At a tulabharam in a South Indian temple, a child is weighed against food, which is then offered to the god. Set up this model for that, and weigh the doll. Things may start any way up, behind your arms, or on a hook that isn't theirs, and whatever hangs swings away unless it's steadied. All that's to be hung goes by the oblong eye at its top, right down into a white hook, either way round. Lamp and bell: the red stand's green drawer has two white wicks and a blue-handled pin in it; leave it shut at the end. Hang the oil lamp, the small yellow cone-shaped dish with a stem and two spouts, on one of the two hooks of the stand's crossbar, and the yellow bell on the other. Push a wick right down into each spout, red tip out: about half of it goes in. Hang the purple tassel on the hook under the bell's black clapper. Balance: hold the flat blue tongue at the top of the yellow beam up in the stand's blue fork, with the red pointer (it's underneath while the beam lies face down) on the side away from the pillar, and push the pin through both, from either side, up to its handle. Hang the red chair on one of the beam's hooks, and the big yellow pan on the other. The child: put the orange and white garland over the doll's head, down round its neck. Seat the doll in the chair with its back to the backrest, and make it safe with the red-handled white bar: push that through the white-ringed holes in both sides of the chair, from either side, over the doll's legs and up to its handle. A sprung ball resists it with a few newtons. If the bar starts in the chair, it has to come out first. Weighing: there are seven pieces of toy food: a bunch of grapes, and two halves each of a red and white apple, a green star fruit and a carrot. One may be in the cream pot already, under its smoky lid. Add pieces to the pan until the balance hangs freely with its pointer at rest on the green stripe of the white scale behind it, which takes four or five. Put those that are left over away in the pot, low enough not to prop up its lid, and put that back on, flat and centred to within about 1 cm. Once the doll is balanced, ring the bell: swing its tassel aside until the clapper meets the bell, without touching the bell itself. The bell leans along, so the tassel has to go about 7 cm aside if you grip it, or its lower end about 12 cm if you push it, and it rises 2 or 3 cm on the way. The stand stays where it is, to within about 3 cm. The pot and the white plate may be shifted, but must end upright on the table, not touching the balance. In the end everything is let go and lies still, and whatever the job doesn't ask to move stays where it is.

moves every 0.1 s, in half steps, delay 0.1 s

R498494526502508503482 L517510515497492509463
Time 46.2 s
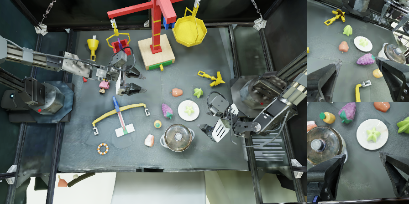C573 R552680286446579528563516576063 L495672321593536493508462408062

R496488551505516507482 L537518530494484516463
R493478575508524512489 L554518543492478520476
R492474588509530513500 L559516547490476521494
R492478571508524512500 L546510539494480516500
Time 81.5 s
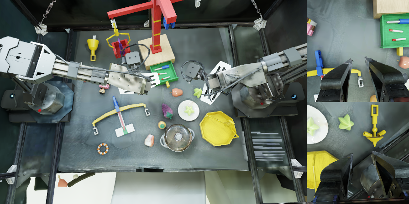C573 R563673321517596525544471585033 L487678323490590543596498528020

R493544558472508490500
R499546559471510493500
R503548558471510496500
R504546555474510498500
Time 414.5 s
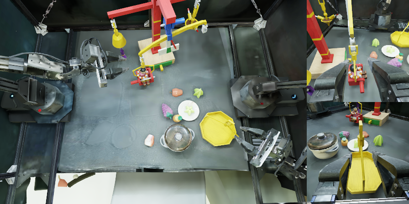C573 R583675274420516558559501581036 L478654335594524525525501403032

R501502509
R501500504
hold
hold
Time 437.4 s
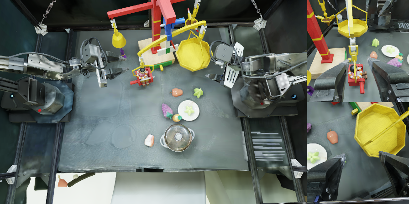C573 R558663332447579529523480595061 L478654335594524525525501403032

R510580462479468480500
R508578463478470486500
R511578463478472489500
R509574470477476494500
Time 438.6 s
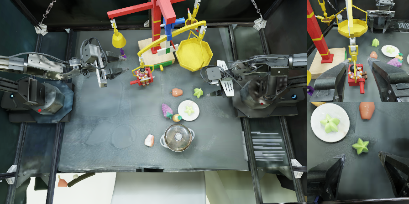C573 R562689323452587493483499599061 L478654335594524525525501403032

R508524504496506501500
R508520504496506501500
R507518503496504501500
R506520505494506499500
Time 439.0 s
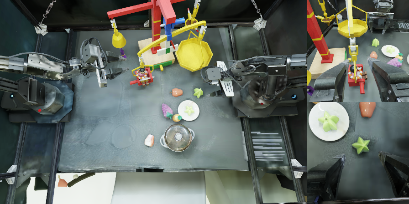C573 R563692324451587492482500598061 L478654335594524525525501403032

R506520505494506499500
R507518503494506499500
R507514503497506499500
R506510501497506499500
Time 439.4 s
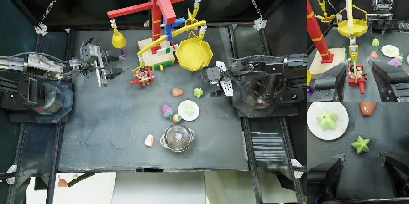C573 R563694324451586491483501599061 L478654335594524525525501403032

R506508501
R506508501
R506508501496504498500
R506506501
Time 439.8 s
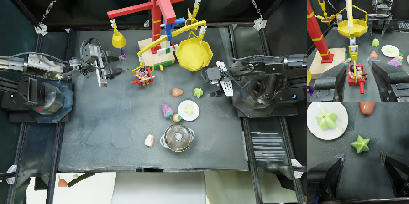C573 R563694324451587491484502599061 L478654335594524525525501403032

R503504501
hold
hold
hold
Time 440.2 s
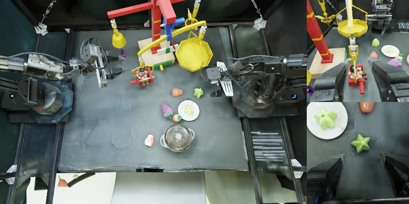C573 R564695324451587490485502599061 L478654335594524525525501403032

hold
R493510497
R486522497500502500500
R481534494500504500500
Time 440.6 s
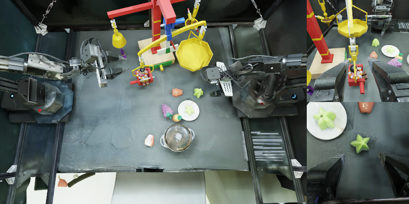C573 R563696325451587491486502599061 L478654335594524525525501403032

R478534493500504500500
R483528492
R486522493500504500500
R487518495
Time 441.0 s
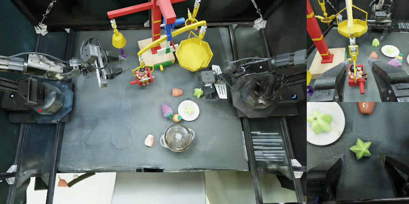C573 R560702324451587493488502599061 L478654335594524525525501403032

R488518493498504501500
R491514494
R493508493
R494506492
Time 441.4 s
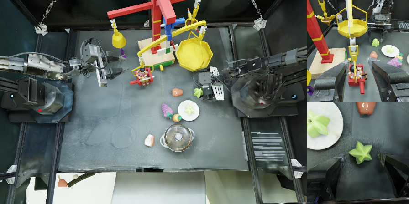C573 R558705324451587494490502599061 L478654335594524525525501403032

R494508492
R492508491
R491508494500502500500
R491502494
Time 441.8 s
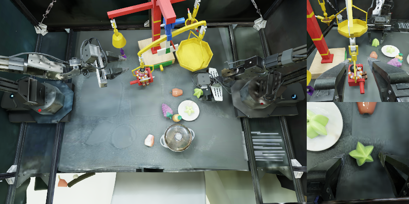C573 R558707324451587494491502600061 L478654335594524525525501403032

R490498492
R491496494
R491494494
R491494494499496503460
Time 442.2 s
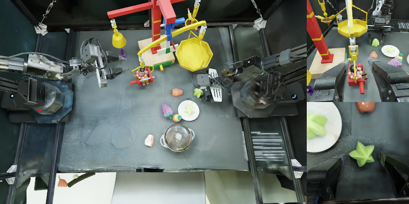C573 R558707324452587495493502600061 L478654335594524525525501403032

R491494494499496503460
R492494496499496503460
R493494497499498503460
R494494499499500503461
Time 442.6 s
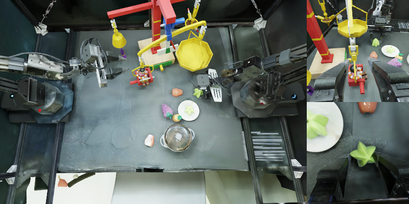C573 R558707323452587494491502600040 L478654335594524525525501403032

R494496499499500503461
R496496501
hold
hold
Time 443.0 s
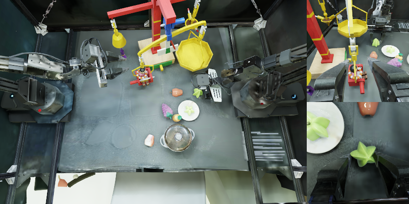C573 R557707323451587494491502600040 L478654335594524525525501403032

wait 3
R494488495497498502490
R488476489495496506490
R491468487495494506490
R495466489498494504490
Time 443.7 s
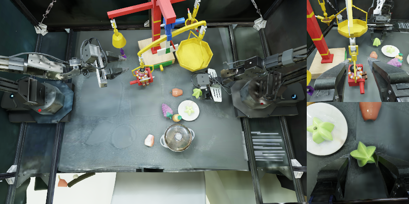C573 R555703321448585490490505599040 L478654335594524525525501403032

R500464493500494500490
R504464492503490498469
R514452481505480494489
R520440469507472493500
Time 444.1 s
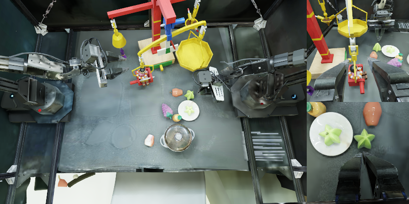C573 R556696319449585487488508599000 L478654335594524525525501403032

R500500500500500500500
R500500500500500500500
R502506506499506498500
R509502499
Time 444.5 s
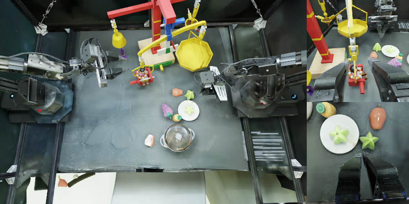C573 R556693317450585485483507598000 L478654335594524525525501403032

R506504501
R503504501
R501504502
R503504501
R487498485500494490540
R472494470501484480540
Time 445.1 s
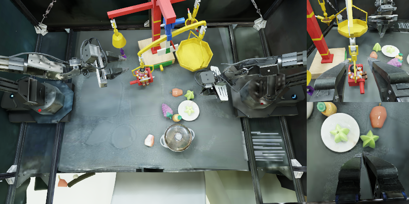C573 R556693317451586485484508598010 L478654335594524525525501403032

R452488462506474474540
R443486466512470472533
R440490483520472472520
R436492498524472471509
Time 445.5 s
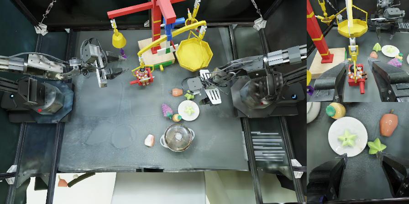C573 R548692311470594484472507596062 L478654335594524525525501403032

R436496520524474471500
R439500535522476473500
R459498528516484482500
R468500531510486486500
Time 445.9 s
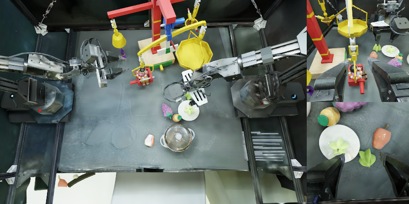C573 R539692315488599494460501592063 L478654335594524525525501403032

R472500534508486487500
R474500537507488488500
R478500535506490491500
R481498530503492493500
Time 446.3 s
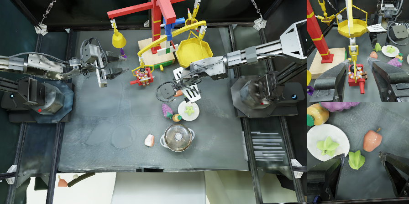C573 R536694320497600497453501588063 L478654335594524525525501403032

R485498525501492494500
R487496521501494497500
R488494518501496497500
R490494517501496497500
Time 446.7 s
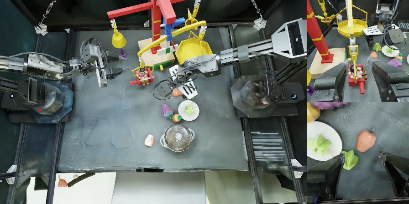C573 R535695324501600498450503587063 L478654335594524525525501403032

R491494516
R490494517502496499500
R489492512
R491492508
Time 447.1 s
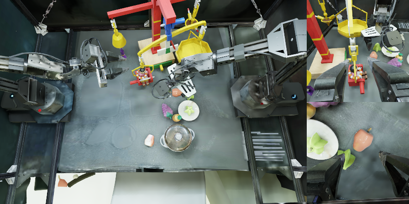C573 R534695326503600498449503586063 L478654335594524525525501403032

R493490507
R495490506
R493490505
R493490505
R493492505
R495492503
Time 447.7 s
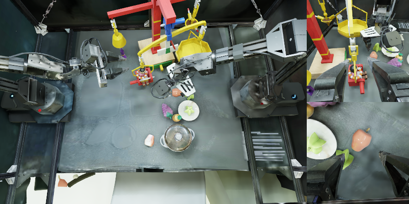C573 R533695326503600498448503586063 L478654335594524525525501403032

R498494501
R500496500
R498496501
hold
hold
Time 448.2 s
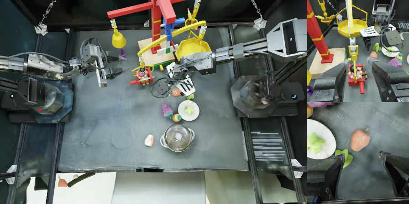C573 R533694326503600498448503585063 L478654335594524525525501403032

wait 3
R501512497
R499526496500498500500
R499538496
R507550493
R513548494
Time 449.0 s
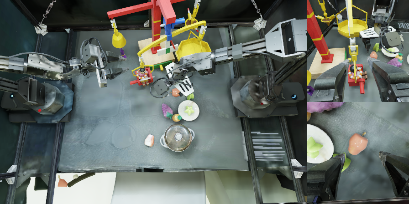C573 R531697327500600499448501585063 L478654335594524525525501403032

R513544494498498494500
R513538494
R514536493498498494500
R514532493
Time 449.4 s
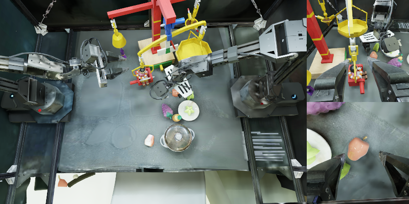C573 R531701327499600498447501585063 L478654335594524525525501403032

R516528492498498494500
R516526492
R517528493498500494500
R514528493
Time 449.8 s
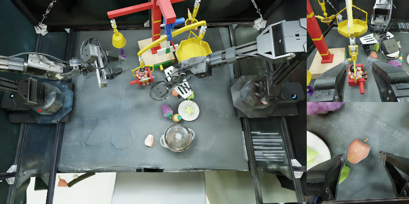C573 R531703326499600498447501585063 L478654335594524525525501403032

R514528493
R515524494498500494500
R516518492498498494500
R517516493498500494500
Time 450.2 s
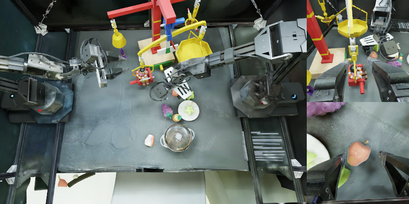C573 R530705326499600498447501585063 L478654335594524525525501403032

R515516494500500493500
R517518493500500493460
R514512495499500496460
R508506497501500497460
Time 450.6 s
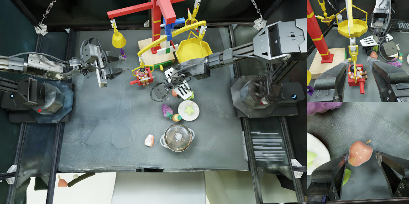C573 R532706326501600498447502585042 L478654335594524525525501403032

R505504497501500497460
R505504497499500498460
R505504497499500498460
R505504497
